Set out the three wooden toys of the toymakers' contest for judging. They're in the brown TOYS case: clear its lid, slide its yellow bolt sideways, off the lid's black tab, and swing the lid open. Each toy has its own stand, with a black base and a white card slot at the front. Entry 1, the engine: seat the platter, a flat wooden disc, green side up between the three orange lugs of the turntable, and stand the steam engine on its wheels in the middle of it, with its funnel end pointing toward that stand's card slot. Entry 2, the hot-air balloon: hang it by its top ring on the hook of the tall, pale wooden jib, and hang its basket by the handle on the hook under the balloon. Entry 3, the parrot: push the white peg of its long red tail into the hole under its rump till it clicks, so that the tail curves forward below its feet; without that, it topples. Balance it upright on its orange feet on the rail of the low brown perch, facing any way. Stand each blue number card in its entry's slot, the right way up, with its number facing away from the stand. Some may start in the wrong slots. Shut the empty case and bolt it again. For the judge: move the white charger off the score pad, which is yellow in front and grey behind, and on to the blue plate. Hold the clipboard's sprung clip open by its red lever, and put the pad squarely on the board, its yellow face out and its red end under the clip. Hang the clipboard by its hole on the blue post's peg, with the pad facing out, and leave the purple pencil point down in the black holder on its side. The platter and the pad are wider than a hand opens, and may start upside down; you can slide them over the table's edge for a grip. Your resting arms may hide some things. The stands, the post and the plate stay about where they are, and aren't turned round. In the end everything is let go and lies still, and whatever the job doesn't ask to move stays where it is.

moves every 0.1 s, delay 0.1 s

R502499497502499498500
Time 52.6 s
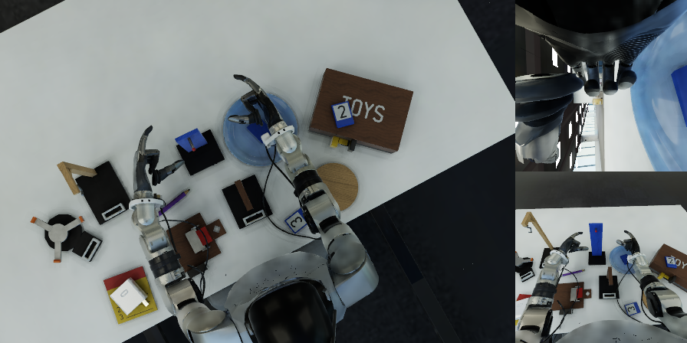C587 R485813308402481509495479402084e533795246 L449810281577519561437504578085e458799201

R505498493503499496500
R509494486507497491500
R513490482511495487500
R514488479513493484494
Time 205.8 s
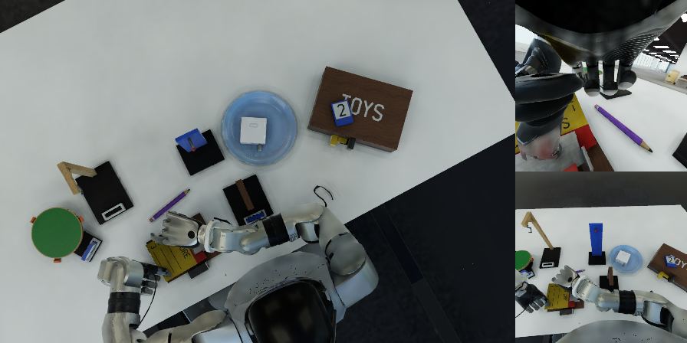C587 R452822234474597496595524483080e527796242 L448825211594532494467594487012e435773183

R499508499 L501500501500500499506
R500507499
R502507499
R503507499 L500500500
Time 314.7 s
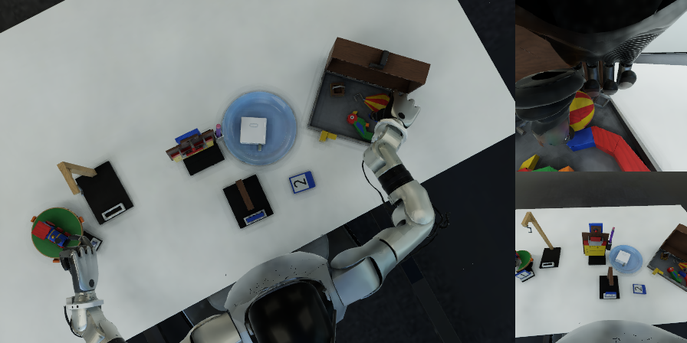C587 R572824308475595521433499426049e575777246 L395808227426551544539480590036e442774166

R500484501
R499485501
R499486501
R500485502
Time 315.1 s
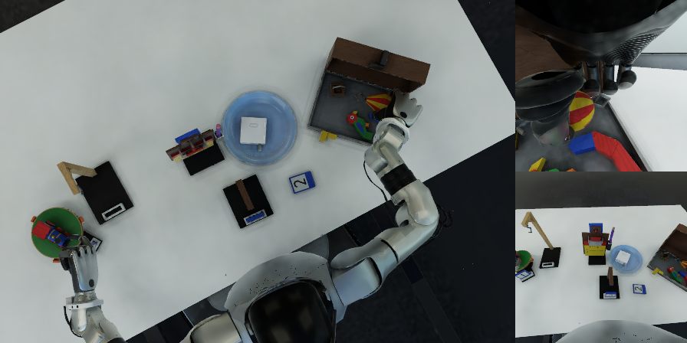C587 R572821307475595521433499426049e576775246 L395808227425550544539479590036e442774166

R499486502
R499487501
R499487501
R500488501
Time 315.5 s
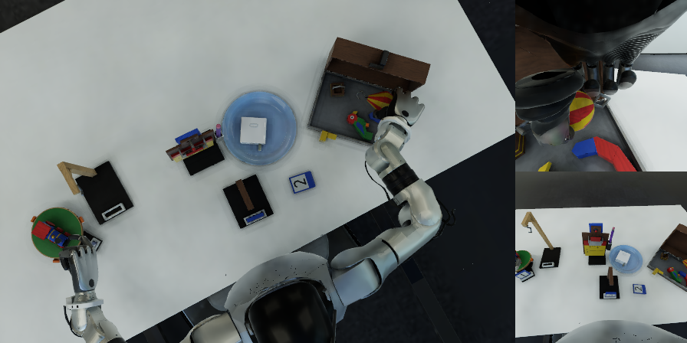C587 R572817307475595521433499426049e577773246 L395808227426550544539479590036e442774166

R500489502
R500491502
R500494502
R500495501
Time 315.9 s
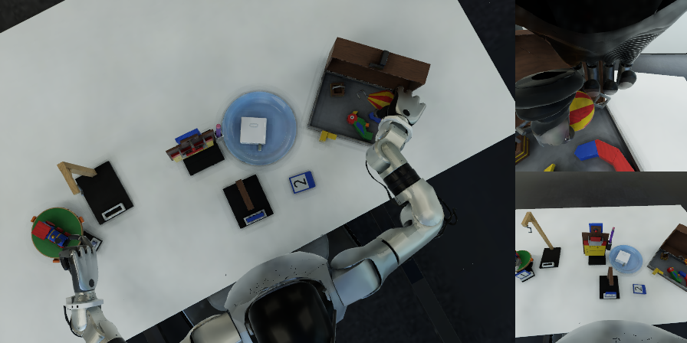C587 R572815307475595521433498426049e578772246 L395808227426550544539479590036e442774166

R500496502
R500496502
R501496502
R500497501
R500498501
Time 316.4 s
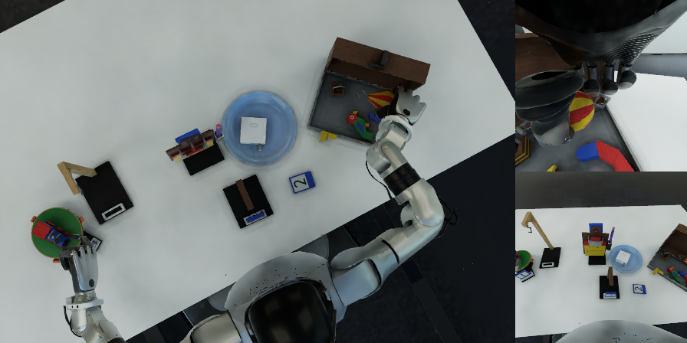C587 R572814308475594521433499426049e578772246 L395808227426550544539479590036e442774166

hold
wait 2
R498497499502498500490 L506498504500499498505
R496495499504496499490 L512497507500498495505
R492491498508492498490 L522493514500497490506
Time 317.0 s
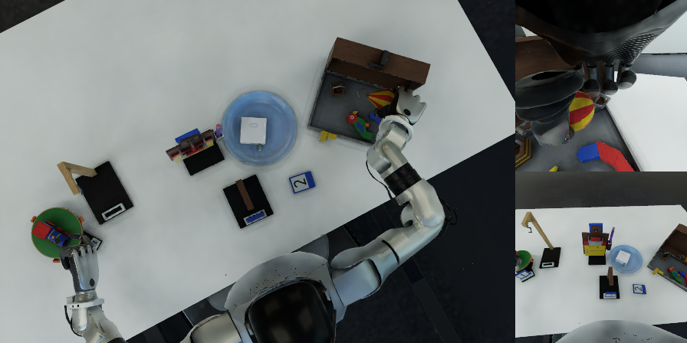C587 R571813307475594523434500425049e579771245 L397808228426552543538479590038e442773165

R489489498511490498490 L529490520501496487505
R489489499511491499490 L528491519501497488500
R487487500511490500490 L530490520501497487506
R487486500512489500490 L530489520501497486506
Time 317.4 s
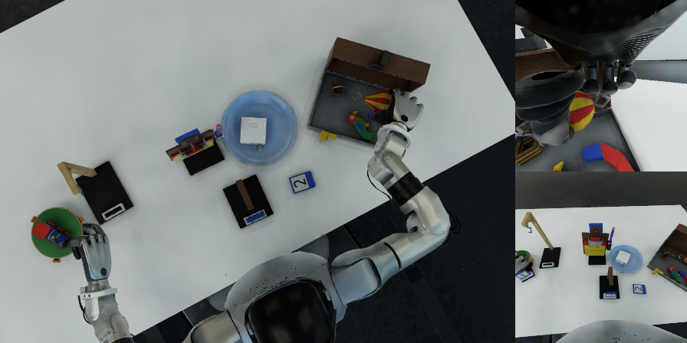C587 R569811306474592529441509420049e581771242 L405805233431560540531474592042e442770164

R486486499512488499490 L533488522501498485500
R485485499512488499490 L533487522500499485505
R485484500512488499490 L533485522500499485505
R486484499512488499490 L532485522500499485500
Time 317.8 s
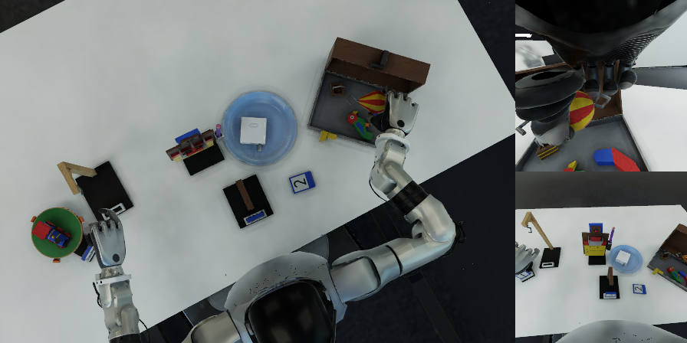C587 R565807305471588537451519415049e583771238 L415800240441571539523469592046e441769165

R485484499513488499490 L532485522500500485506
R485484498513488498490 L533484522499501485506
R485484499513488498490 L533487520498501485500
R485484498512488498490 L532486519498502484505
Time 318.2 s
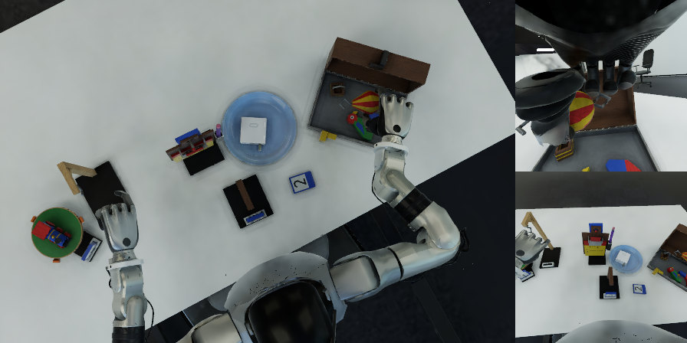C587 R560802305466583545465533412049e585769234 L427792250455580539517464592050e439770170

R484484497512487498490 L532487519498502484505
R484485497512488498490 L530487518498502484500
R483484497513488497490 L530486519498502484506
R483484496513488497490 L529485519498503484505
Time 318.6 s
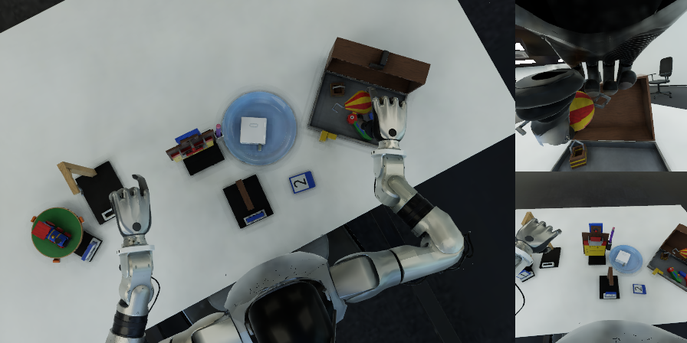C587 R556798304462578550476544413049e586768232 L436786257469586540513462592054e436771177

R485486495511489497490 L527487518498503485500
R483485495512488497490 L527487517498504485505
R482484495513488497490 L527484518498504484505
R483486495511489497490 L523486517498504486500
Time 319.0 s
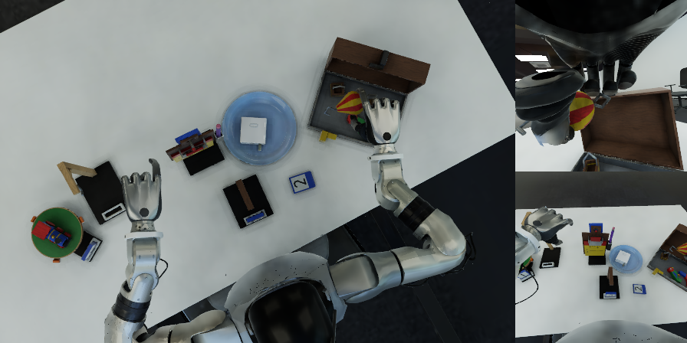C587 R550792303458571556491558419049e586767232 L447778264489590541510460591058e435774188

R482486494511489496490 L522486517497504485506
R480485493513489495490 L523484518497505484505
R483489494511491496490 L520485516498504487500
R481487493512490495490 L521484516498505486505
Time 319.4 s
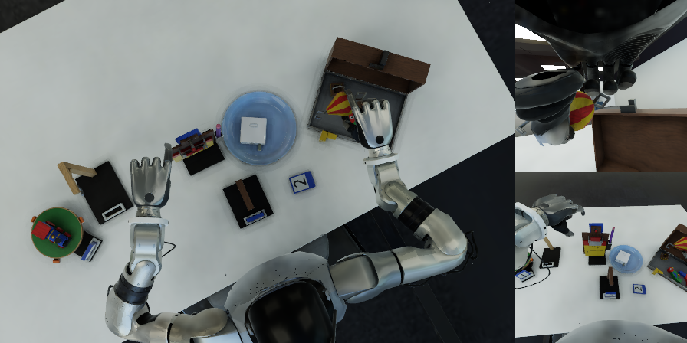C587 R544787301454566560502568426049e587766232 L454772270505592540508460591061e435774198

R477484492514489494490 L524481518498507483505
R472480490517487493490 L528477520498509480505
R471480490518488493490 L526478519497509480500
R472482490518489492490 L525479517497510481500
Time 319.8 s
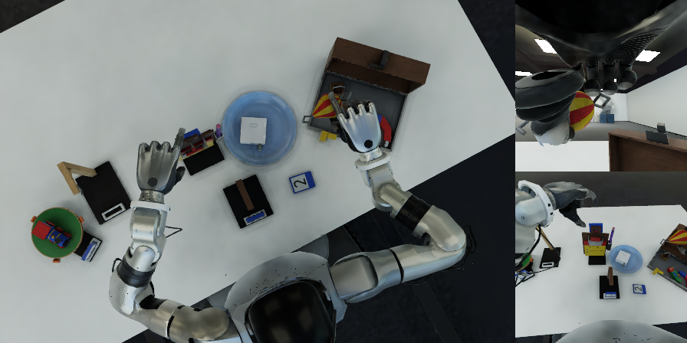C587 R536780299450558564516579441049e586765234 L462765276527589537507460591065e437772208

R472482490518490492490 L524479516497510481500
R472484490518491492490 L523479514497511481500
R472484490519492492490 L523479513498512482500
R472486490519492493490 L523480511498512482500
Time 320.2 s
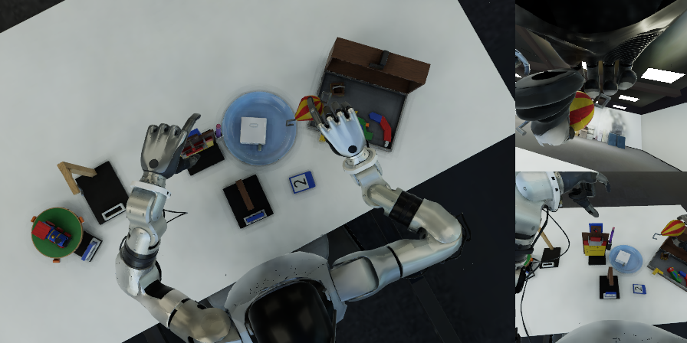C587 R526772297446546571530589464049e584766238 L469758281551581530508462592065e441771217

R472487490518492493490 L522481509499513482500
R473488491518492493490 L521482507499513483500
R474489493518492493490 L520483506499513484500
R474490493518492493490 L517486504499510488500
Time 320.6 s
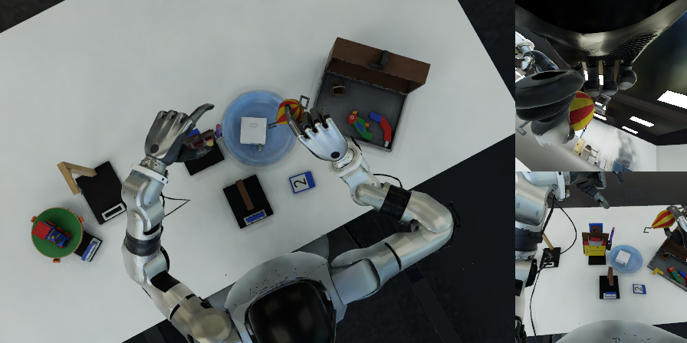C587 R516764294442533575539592490049e581769243 L475752284571568519511462592065e445770222

R473491493518491493490 L514489502500508491500
R474491493518490493490 L510493500501505496500
R475491493518490493490 L509494500502504499500
R475492493517489492490 L508495500502503501500
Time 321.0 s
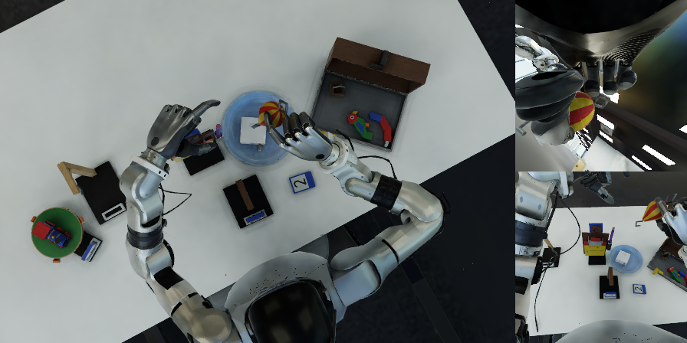C587 R506759292436520574546587517048e576771248 L478750285579560514512463592065e447769224

R475492493517488492490 L507496500502502501500
R476493495515488492490 L508496499502502501500
R479495496512489493490 L508496499502503501500
R483498497509491495490 L506496500
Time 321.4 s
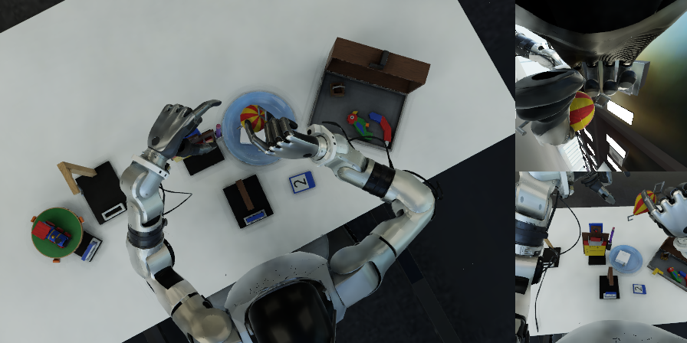C587 R497754289426510567550575544048e572769253 L479749285579560513514462591065e447769225

R486499497507492495490 L504498500
R488498497505493496490
R490498498504494497490
R490499498504495498490
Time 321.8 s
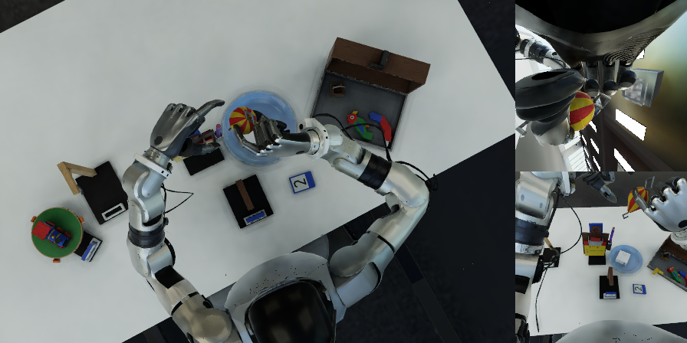C587 R493753288421509561550568554048e569768256 L480749285579560513515461591065e447769225

R491498498503495498490
R491498498503495498490
R491498498503495498490
R493499499502496499490
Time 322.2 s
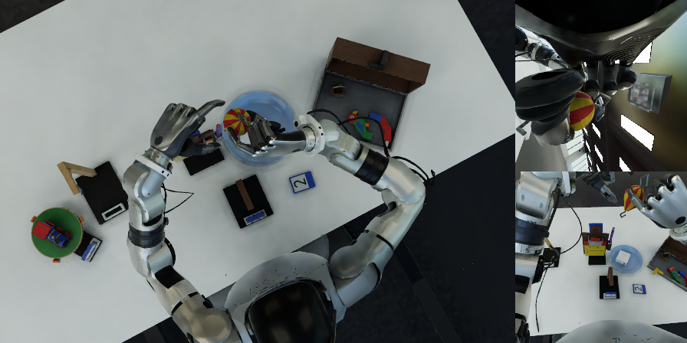C587 R491752288419508558549563560048e567767257 L480749285579560513515461591065e447769225

R496499499
R498499499
R498499499
R498498499
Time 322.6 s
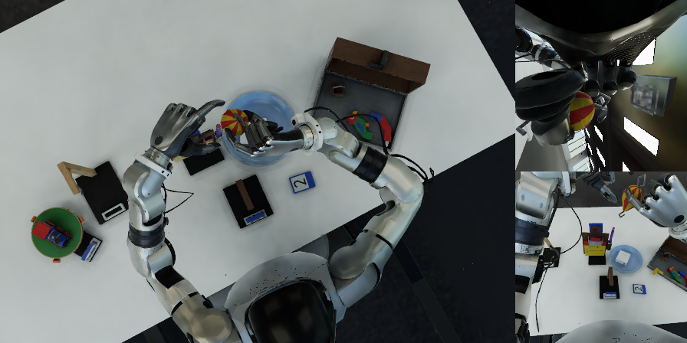C587 R490752287418509556549561562048e566767258 L480749285579560513515461591065e447769225

R498498499
hold
hold
hold
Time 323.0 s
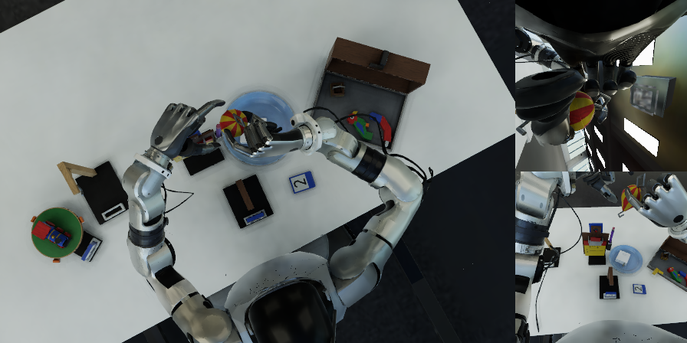C587 R490752287417508556548562562048e566767258 L480749285579560513515461591065e447769225

hold
L502502501
L505504501500500499500
L509507502
L510508502500499498500
L509508502
L505506502
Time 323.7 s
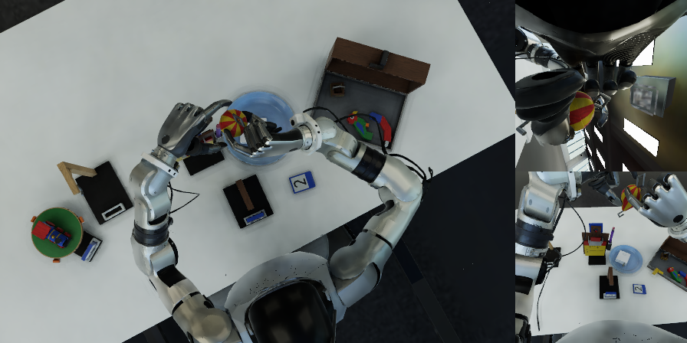C587 R490752287417508556548562562048e566767258 L483751285580559512515461591066e449770225

L504505501
L504506501
L506506501
L505505502
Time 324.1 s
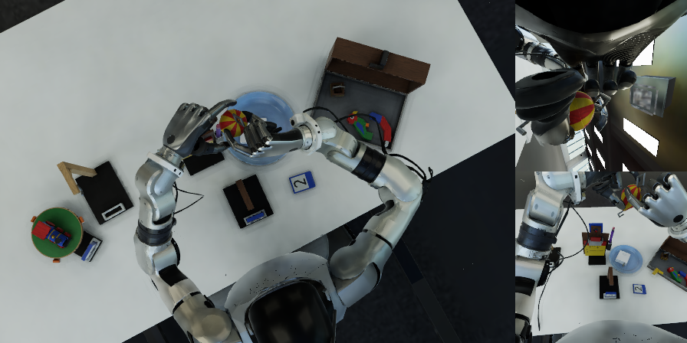C587 R490752287417508556548562562048e566767258 L485752286580559512515461591066e449772226

L504505501500500500496
L503505501
L502504501
L502504500
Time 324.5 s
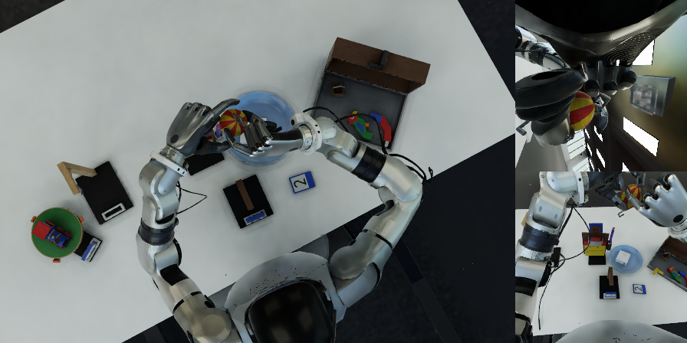C587 R490752287418508556548562562048e566767258 L486753286580558513514460591065e450772226

L502504500
L502504499
L502504499
L502503499
L502503499
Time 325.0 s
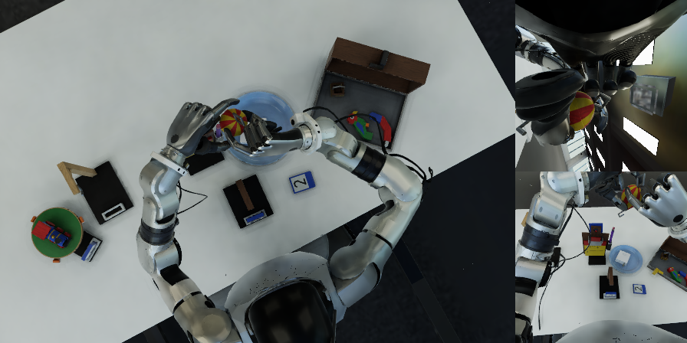C587 R490752287418508556548562562048e566767258 L486753286580558513514460591065e450772226

L501503499499501500460
L501503499499500500460
L501502500499500500460
L501501500499500500460
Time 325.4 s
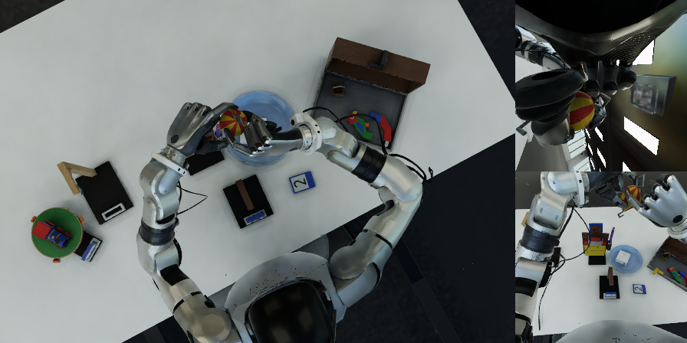C587 R490753287418509556549562561048e566767258 L486753286580558513514460591048e450773226

L501501500500500500460
hold
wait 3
R500499500501500500514
R500499500501500500511
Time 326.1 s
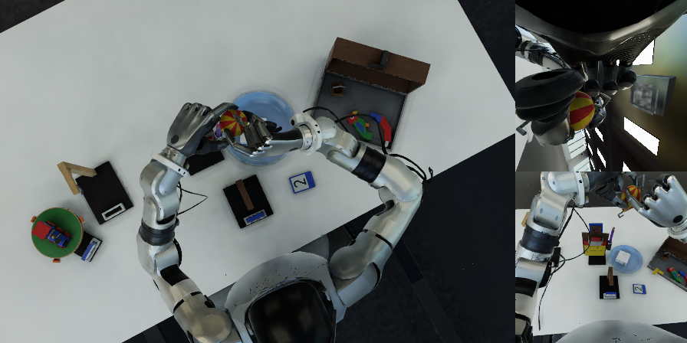C587 R490753287418509556548562562048e566767258 L486753286580558514513460591048e450773226

R500499500501500500510
hold
hold
hold
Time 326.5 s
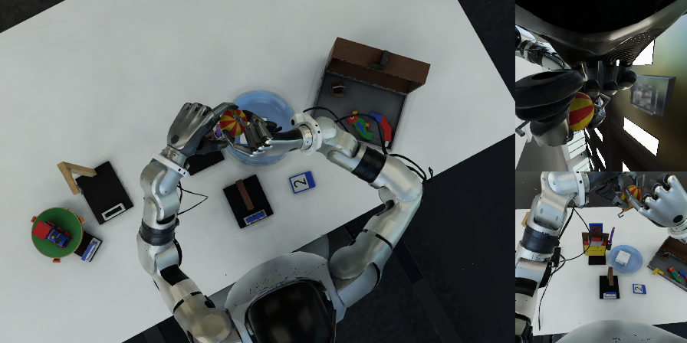C587 R490752287418509556548562562053e566767258 L486753286580558514513460591048e450773226

hold
R500500500500500500512
R500500500500500500512
R500501501499501500507
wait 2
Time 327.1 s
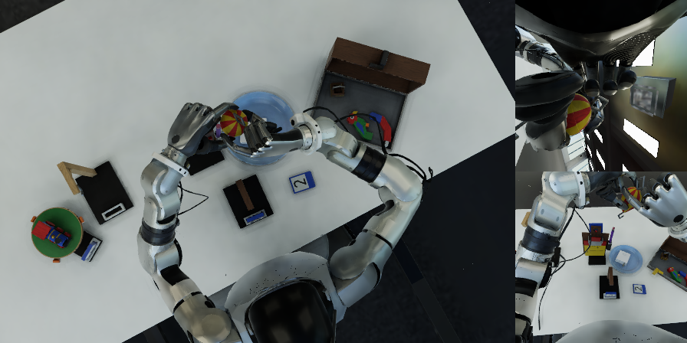C587 R490752287417508556548562562062e566767258 L486754286580559514513461591048e450773226

L499498500
L499498500
hold
R504500499
R508499499
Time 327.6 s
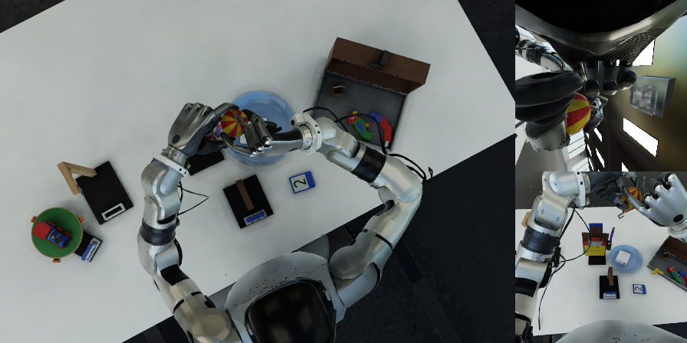C587 R490752287418508556548562562062e567767258 L486754286580559513514461591048e450773226

R517496498
R524495497499501501500 L497498501
R523500492496503503500 L497498502
R519506488492505506500 L497498502
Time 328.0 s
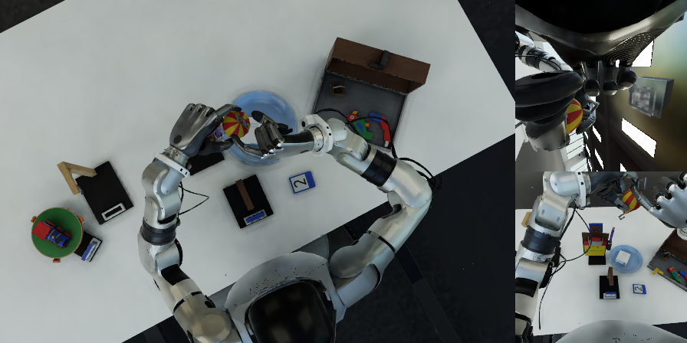C587 R496750286418507557548562562062e570766255 L487754286580559511515461591048e450773226

R510513485489508510500 L497498502
R505518485488511513500 L498499501
R502521487488512514500
R502524488488512513500
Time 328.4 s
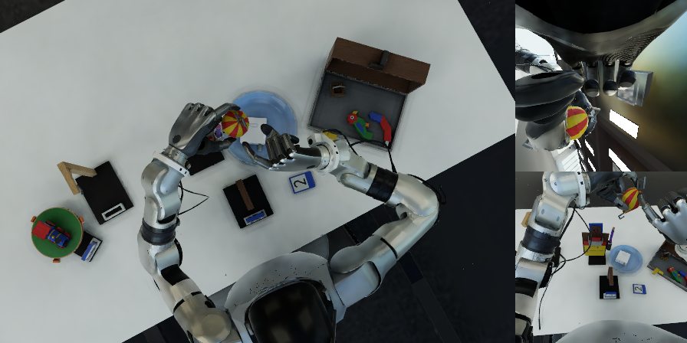C587 R499755281424503565542578545062e574772250 L487754286580558512514461591048e450773226

R504525492488512512500
R505526494488512511500
R507527497488512511496
R507527499488512511500
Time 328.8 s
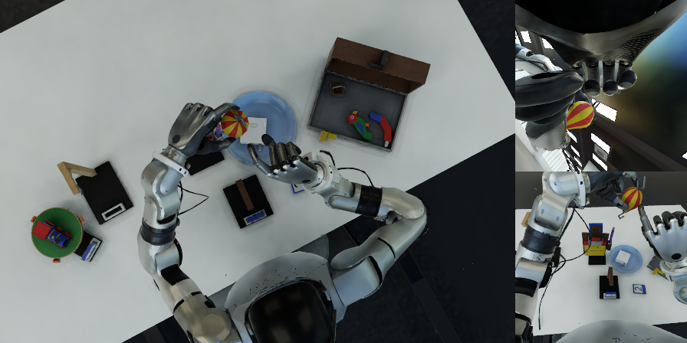C587 R501761280433501575534589529062e571783246 L487754286580558513514461591048e450773226

R509528503487512511500
R510529506487511510500
R511530509487511510500 L501501498500500499490
R511529511487511510500 L502502496501500498490
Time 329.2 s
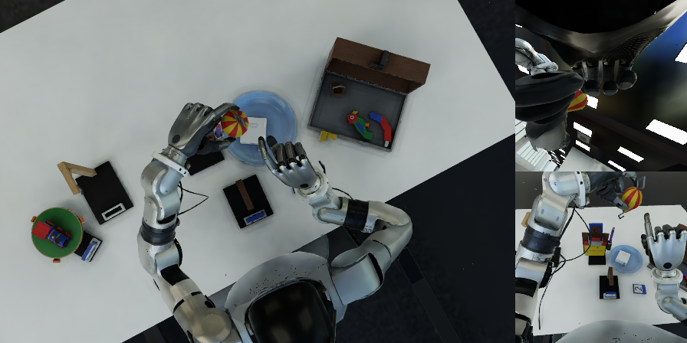C587 R505768282445502584521597511062e567792240 L487754286580558513514461591048e450774225

R513530513485511511500 L504505492503500495490
R514529515485511511500 L506508489504500492490
R515529516486511511495 L508509486506500490490
R515529518486510511495 L510507485507501490490
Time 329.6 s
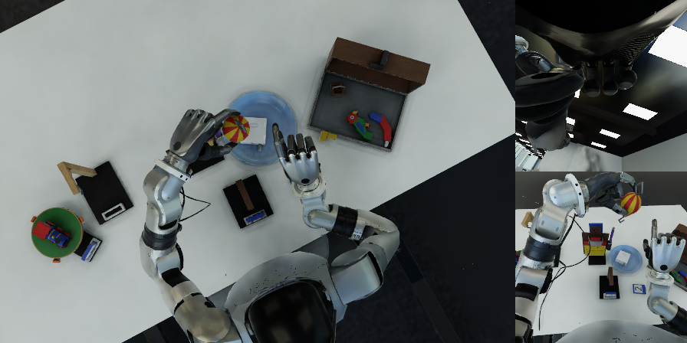C587 R510776287458508590505600494061e562798235 L487756283584553515511457590048e450778223

R516528518486510511500 L510507485507501490490
R516528519485510512500 L510506484507501490490
R516528519485511512500 L510507484507500490490
R516528519485511512500 L510507484507500490490
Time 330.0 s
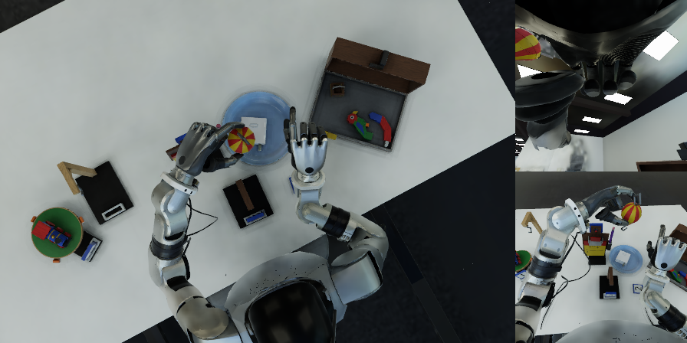C587 R517784295470516594486597479058e556801233 L490760278589541519504450586048e453787217

R515526519486510511500 L511507485507501490490
R515525518487510512500 L511508485507501490490
R514524517487510512495 L510506488506501493490
R513524517486509512495 L509504490504502495490
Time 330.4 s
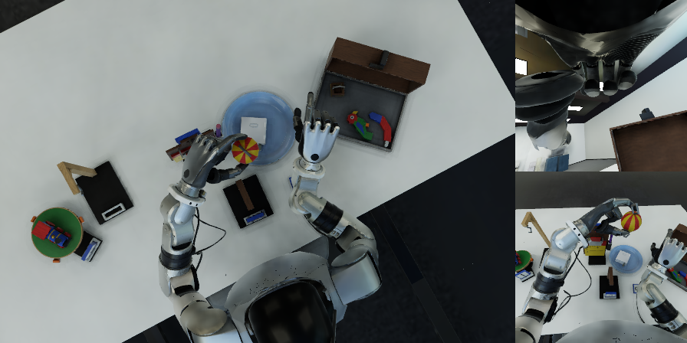C587 R524791303482527595466588468057e550802233 L491762274593528524496443582048e456794211

R513524516486509512500 L508502494502502498490
R513524515486509512500 L506502496
R512524513486510512500 L506502497
R512523512487510512500 L505502497
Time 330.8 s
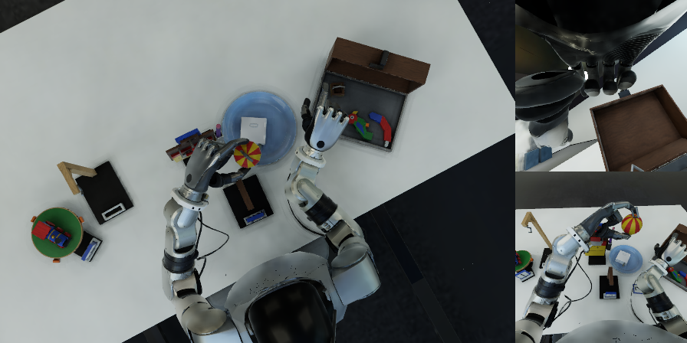C587 R531798309490539591446575462053e545802235 L492763273594525525495441580048e457796209

R511523510486510512500 L505502498
R510522509486509512500 L505503498
R509521508487509511500 L503503499
R509521507487509511500 L502502499
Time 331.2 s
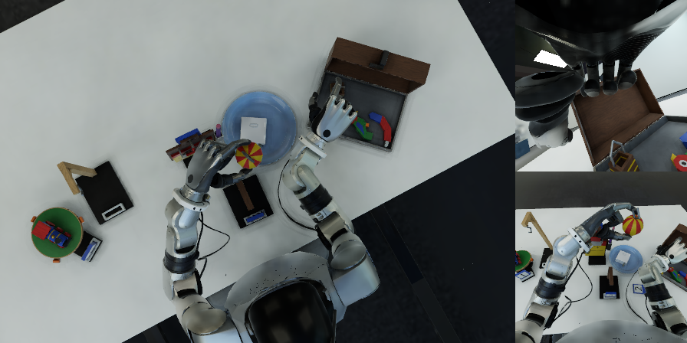C587 R538806314496554584427556461053e539800240 L493763272594525523496441581048e458796209

R508521505487509512500
R508520503487509512500
R506519501487509511500
R505516500489507509500
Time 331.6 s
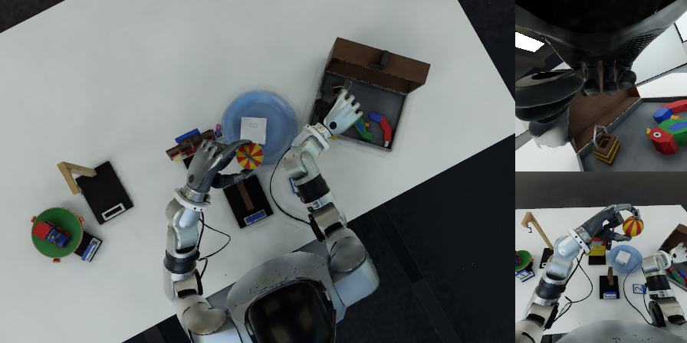C587 R542812315498565576415539465053e536798243 L493763272594525523496441581048e458796209

R502512500491505507500
R500509500493503505500
R499507501495502504500
R498506501496502503500
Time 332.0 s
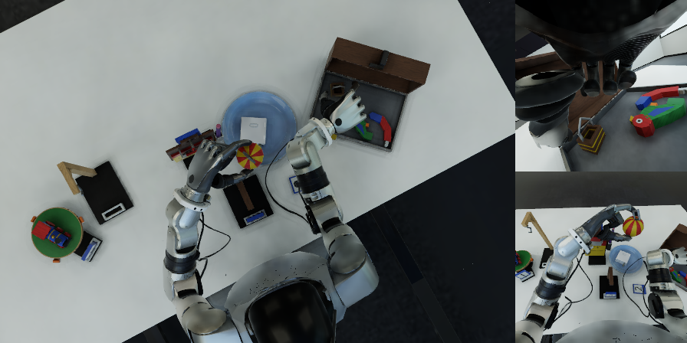C587 R545817315498573568407525471053e534795246 L493763272594525523496441581048e458796209

R498505501496501503500
R497502501
R498501501498499500500
R498500503498500501500
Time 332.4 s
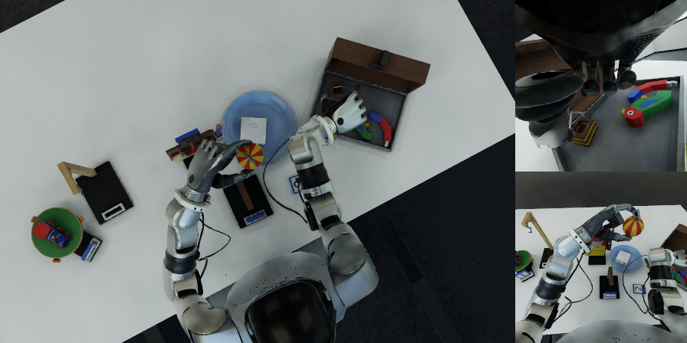C587 R546820314497577564405517475053e533794248 L493763272594525523496441581048e458796209

R498499503
R497497503
R497495503502497497500
R497494504502497496500
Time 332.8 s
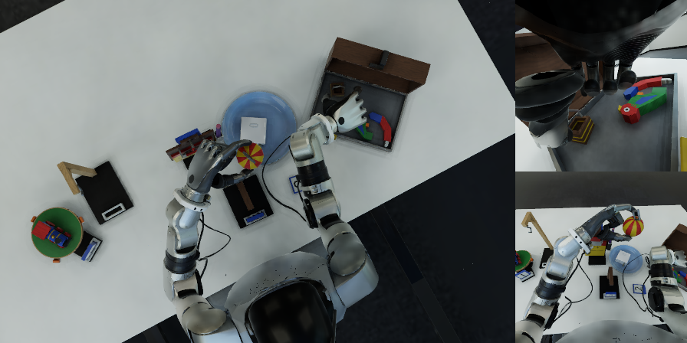C587 R547821313496579561403513477053e533793249 L493763272594525523496441581048e458796209

R496494505502496496500
R496494505502496496500
R496495504502497497500
R498497502
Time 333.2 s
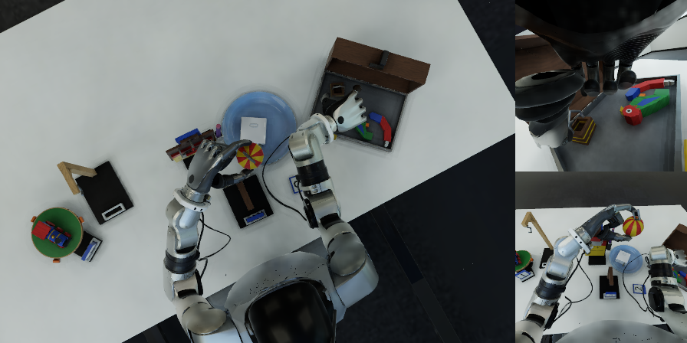C587 R546820314496578562404515475053e533793249 L493763272594525523496441581048e458796209

R500498501
R500498501
hold
hold
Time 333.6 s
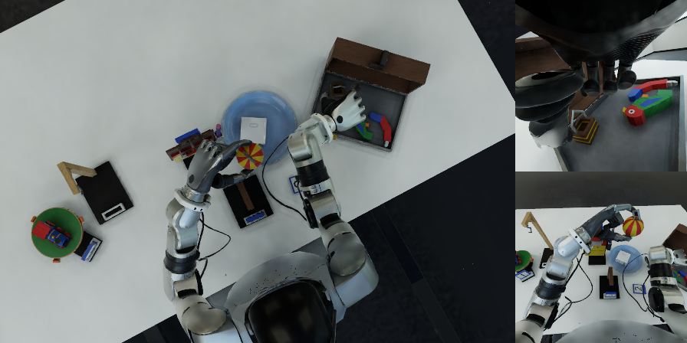C587 R546819314496578563405516475053e533793249 L493763272594525523496441581048e458796209

hold
R500503501
R500506503
R499513505500499500500
R498520506
R497522506
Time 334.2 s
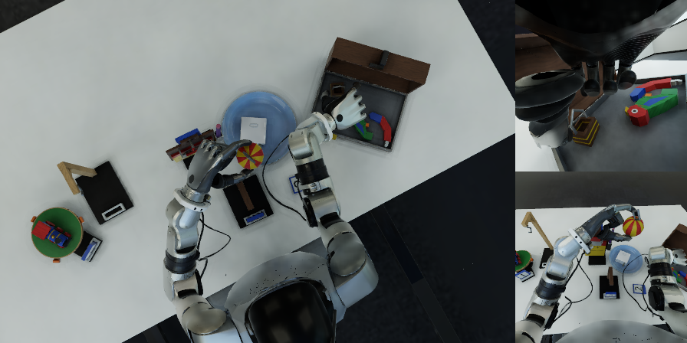C587 R546821316498577563405518474053e533792250 L493763272594525523496441581048e458796209

R497521506
R499516504500500501493
R500513502500501501493
R500508500500501501495
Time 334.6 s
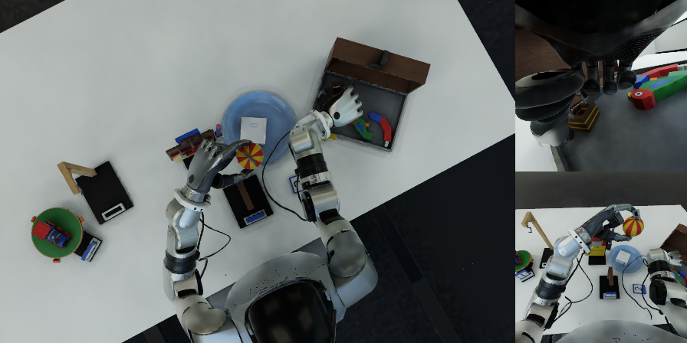C587 R545827318497577563405519473047e532790252 L493763272594525523496441581048e458796209

R499504499
R499502499
hold
R499502500500500502460
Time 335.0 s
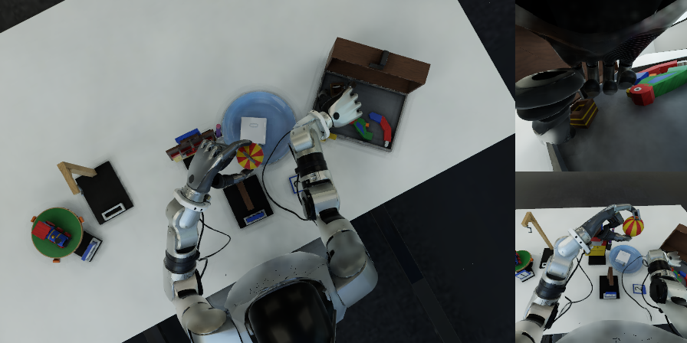C587 R545828318498577563405519474045e532789253 L493763272594525523496441581048e458796209

R499501500500500502460
R499501499499500502473
R500501499499500501473
R500501499500500500473
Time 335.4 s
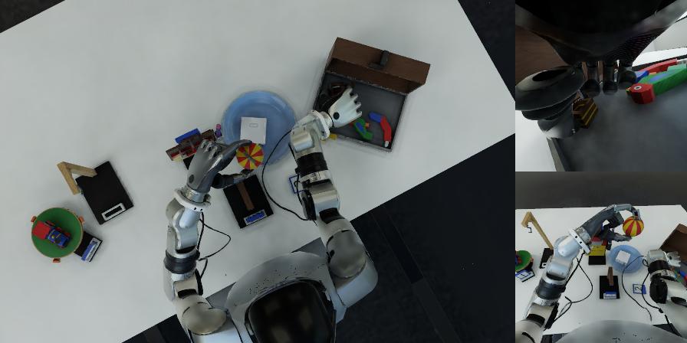C587 R545828318496577563405517474030e532789253 L493763272594525523496441581048e458796209

R500498500
R500496500
R499488498
R498481497
